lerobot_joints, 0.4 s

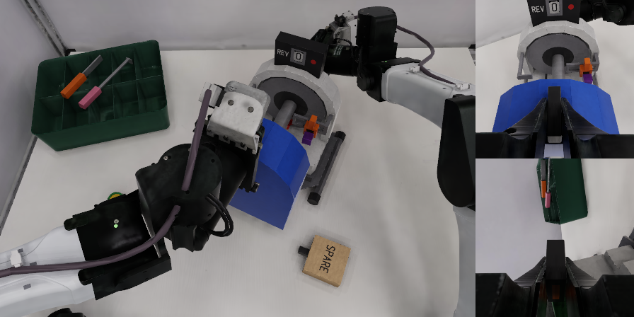R joints 12 135 100 10 -51 70, 529 -32 157, 39 88 -26, -10 -24 -97, 16. L joints -60 72 52 8 -36 -3, 280 18 287, 91 -40 -15, -41 -91 -5, 12. Camera -3 6 703, 50 7 -86, 4 -100 -5
{"right_j1.pos": 12.5, "right_j2.pos": 134.9, "right_j3.pos": 100.0, "right_j4.pos": 9.8, "right_j5.pos": -51.3, "right_j6.pos": 70.4, "right_grip.pos": 19, "left_j1.pos": -60.2, "left_j2.pos": 72.0, "left_j3.pos": 52.2, "left_j4.pos": 8.4, "left_j5.pos": -36.1, "left_j6.pos": -3.0, "left_grip.pos": 14}

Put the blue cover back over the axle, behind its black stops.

{"right_j1.pos": 12.5, "right_j2.pos": 134.9, "right_j3.pos": 100.0, "right_j4.pos": 9.8, "right_j5.pos": -51.3, "right_j6.pos": 70.4, "right_grip.pos": 4, "left_j1.pos": -58.4, "left_j2.pos": 73.7, "left_j3.pos": 53.0, "left_j4.pos": 13.3, "left_j5.pos": -34.2, "left_j6.pos": -3.4, "left_grip.pos": 0}
